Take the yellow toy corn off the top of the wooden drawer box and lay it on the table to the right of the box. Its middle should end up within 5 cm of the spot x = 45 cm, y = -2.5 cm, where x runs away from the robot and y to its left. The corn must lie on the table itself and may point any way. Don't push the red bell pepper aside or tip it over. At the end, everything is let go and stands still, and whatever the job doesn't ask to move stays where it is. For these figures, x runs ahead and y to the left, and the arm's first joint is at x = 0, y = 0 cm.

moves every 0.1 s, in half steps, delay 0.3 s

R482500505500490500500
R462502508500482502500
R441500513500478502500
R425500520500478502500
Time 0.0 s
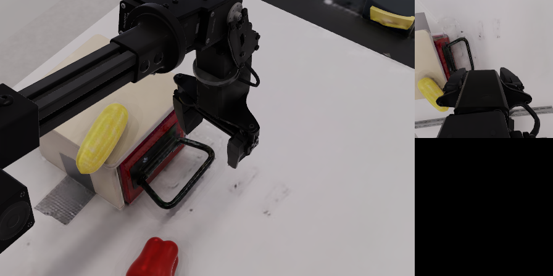C553 R502614333503600500429502570052

R433498517502482500500
R433498517502482500500
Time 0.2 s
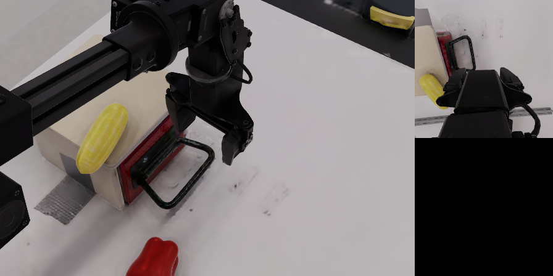C553 R499613334503600500425502566052

R433500517502484502500
R437500517502486502500
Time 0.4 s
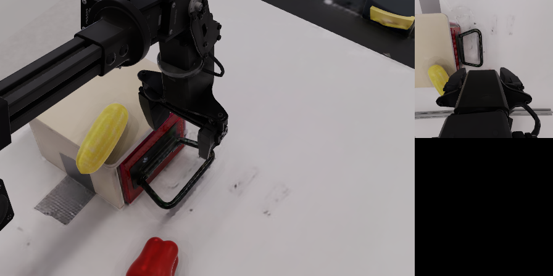C553 R493613336502600500420502559052

R456500510502490502500
R462502508500492502500
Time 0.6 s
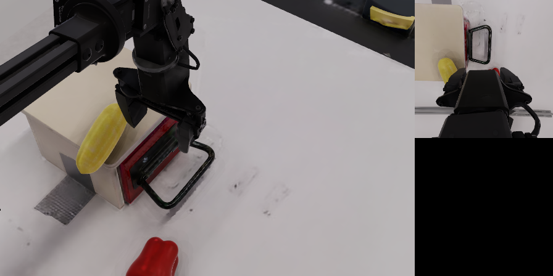C553 R487613337502600500416502554052

R464504506500492502500
R464504508502490502500
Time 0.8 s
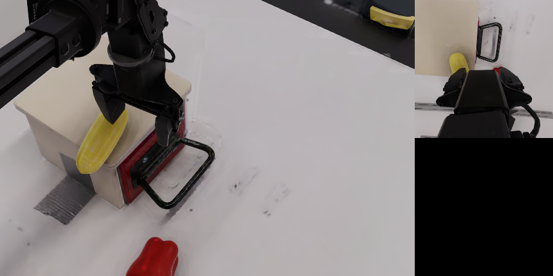C553 R482613339502600500413502550052

R468504506502492502500
R472504505502494502500
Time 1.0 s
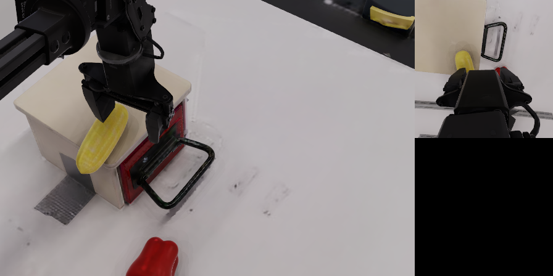C553 R480613339502600500412502547052

R480502503
R480502503500492502500
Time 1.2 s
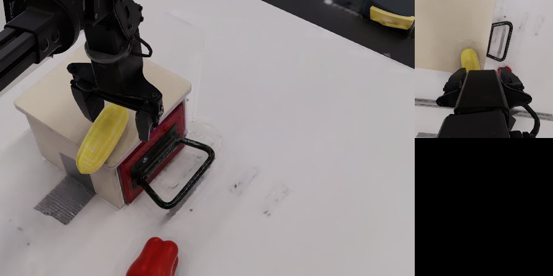C553 R477614340502600500411502545052

R478502505500488502500
R476504505502488502500
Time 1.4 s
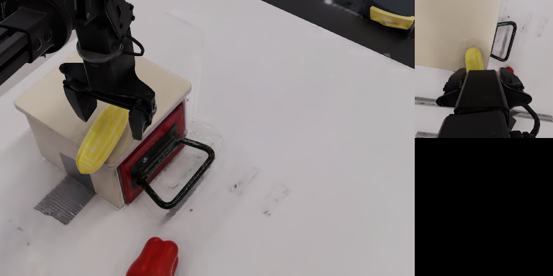C553 R476614340502600500410502543052

R480504503502490502500
R486504501500494502500
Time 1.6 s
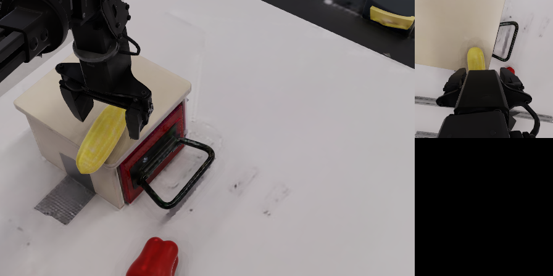C553 R474614340502600500409502541052

R490502500
R490502500
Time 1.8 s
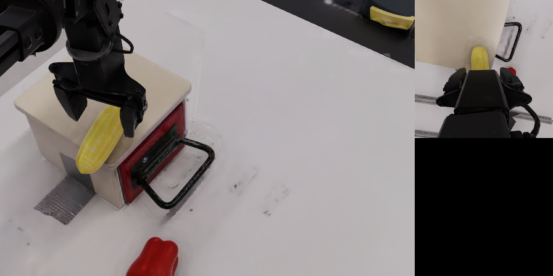C553 R473614341502600500408502538052

R490502500
R492502500
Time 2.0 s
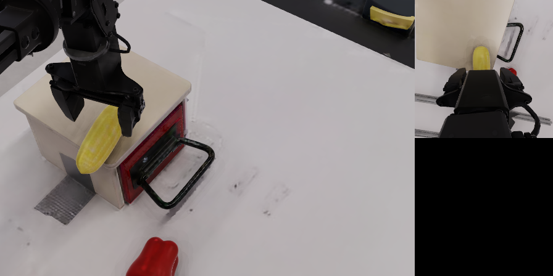C553 R472614341502600500407501537052

R494502500
R496502500
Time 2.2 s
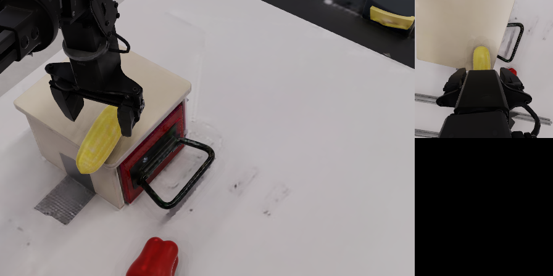C553 R472614341502600500407501537052

hold
hold
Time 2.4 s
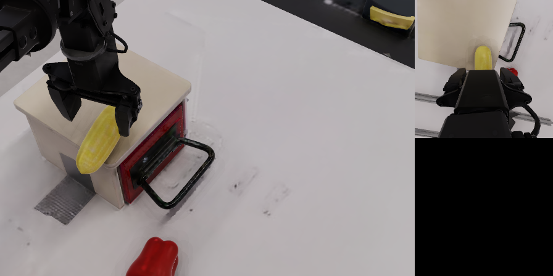C553 R472614341501600500407501537052

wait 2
R502518498
R504534496
R502540494
R504540496
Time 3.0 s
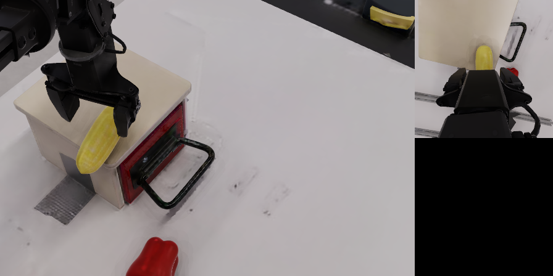C553 R471615341501600501407501536052

R502536498
R502526498
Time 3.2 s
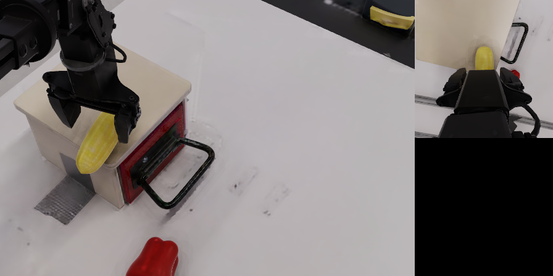C553 R471617341501600502407500536052

R504514500498500500464
R502506498498500500464
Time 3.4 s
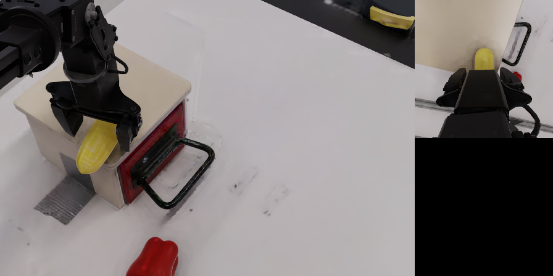C553 R471621341501600502407500536052

R504502498500500500478
R504502500500500500488
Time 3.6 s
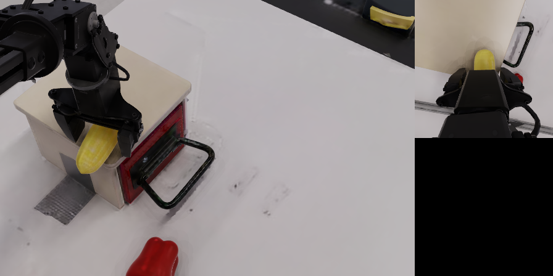C553 R471623341501600502407500536045

R504502498500502500488
R502502500500500500488
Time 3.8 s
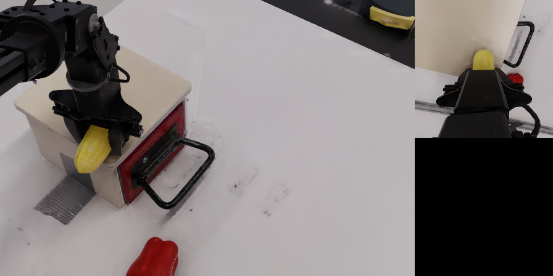C553 R471624341501600502407500536029

R502488500
R504476500
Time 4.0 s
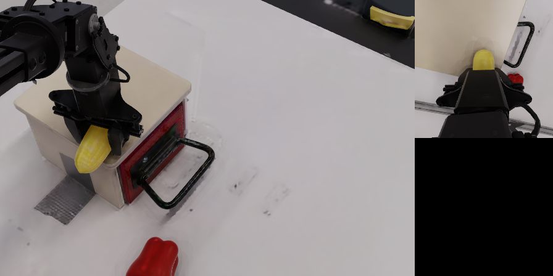C553 R471624341501600502407500536029

R514458503
R524448505
R528454509
R530470507
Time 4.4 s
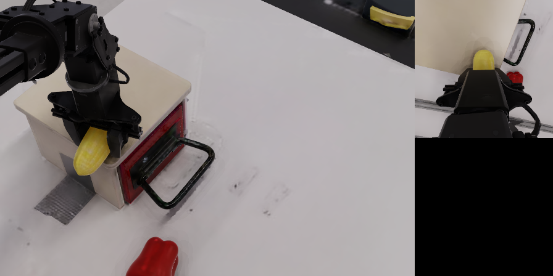C553 R471623340500600499406501535029

R518484503
R510492504
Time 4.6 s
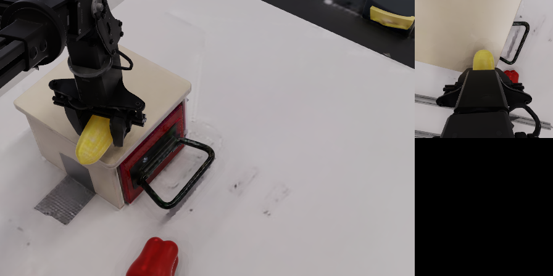C553 R473619341500600499406501534029

R506494500
R504494500
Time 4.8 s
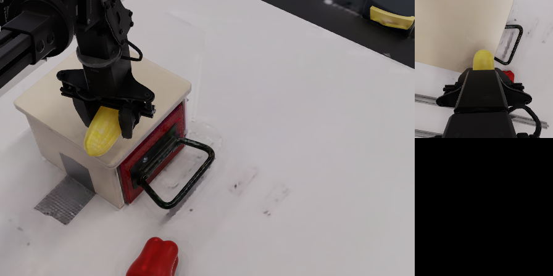C553 R475616341501600500406501534029

R502494502
R502494502
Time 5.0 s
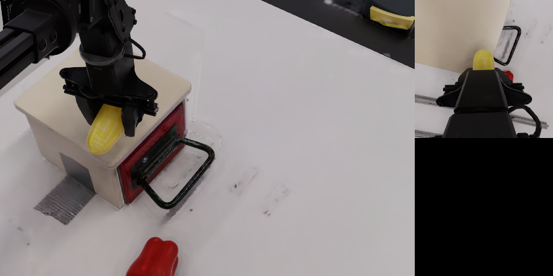C553 R476616341501600500406501535029

hold
hold
hold
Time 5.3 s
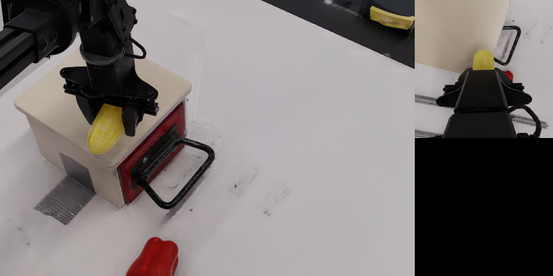C553 R476616341501600500406501535029

hold
R522500503
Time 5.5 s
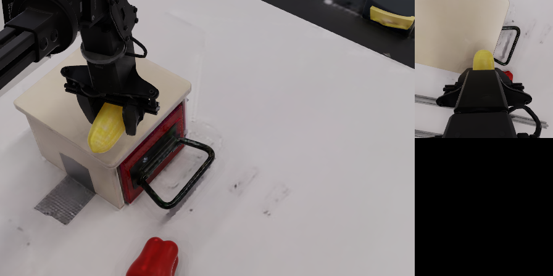C553 R476615341501600500406501535029

R544500508
R565502511
R573506510
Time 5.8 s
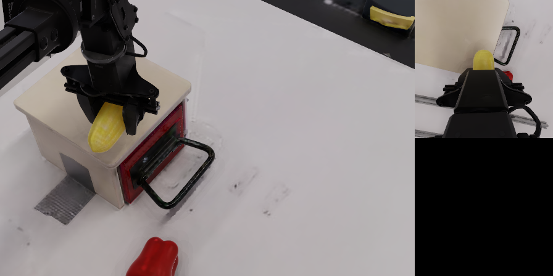C553 R476615342501600501406500534029

R573506510
R573510510
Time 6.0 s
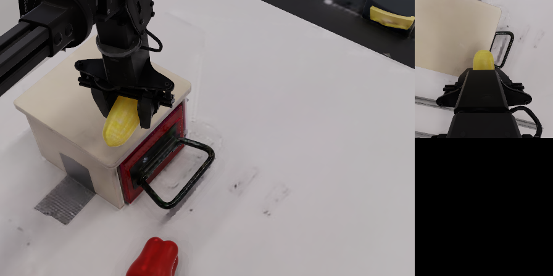C553 R481614343501600502406500533029

R573514510
R573518508
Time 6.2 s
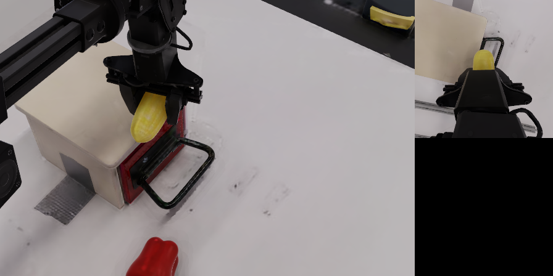C553 R488614344501600502406501534029

R573522510
R573528508
